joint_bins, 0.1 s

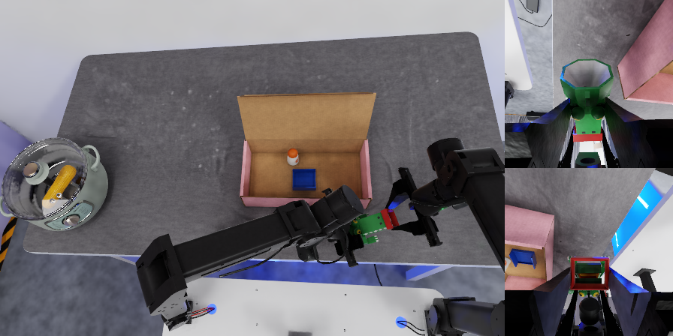R joints 5 84 63 -75 -30 79, 211 -199 137, -13 49 -86, -97 -24 1, 43. L joints -64 104 80 -32 7 -170, 192 -120 123, 15 -54 -83, 97 25 1, 38. Camera -13 2 944, 40 14 -91, 4 -99 -13

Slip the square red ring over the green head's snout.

122 132 126 127 118 119 0 128 128 128 128 128 128 0
